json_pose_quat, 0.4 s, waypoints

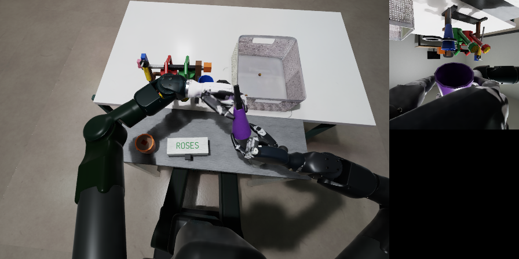R 368 -52 243, 78 59 -22, -61 79 -3, 55, tips -15 71 175, -16 143 183, -23 96 122, -42 99 120, -60 102 115. L 392 -31 297, -79 -61 2, 61 -79 4, 33, tips -4 96 169, -6 148 179, 4 105 117, 24 109 118, 42 111 116. Camera 171 60 717, 36 6 -93, 13 -99 -1
{"right": {"position": [0.368, -0.052, 0.243], "rotation": [0.594, -0.259, 0.738, 0.190], "gripper": 0.055, "thumb": [-0.015, 0.071, 0.175], "index": [-0.016, 0.143, 0.183], "middle": [-0.023, 0.096, 0.122], "ring": [-0.042, 0.099, 0.120], "little": [-0.060, 0.102, 0.115]}, "left": {"position": [0.392, -0.031, 0.297], "rotation": [0.242, 0.666, 0.212, -0.673], "gripper": 0.033, "thumb": [-0.004, 0.096, 0.169], "index": [-0.006, 0.148, 0.179], "middle": [0.004, 0.105, 0.117], "ring": [0.024, 0.109, 0.118], "little": [0.042, 0.111, 0.116]}}

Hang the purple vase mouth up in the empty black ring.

{"right": {"rotation": [0.594, -0.261, 0.738, 0.187], "gripper": 0.007}, "left": {"position": [0.393, -0.031, 0.299], "rotation": [0.245, 0.667, 0.207, -0.672], "gripper": 0.000, "index": [-0.006, 0.147, 0.179]}}
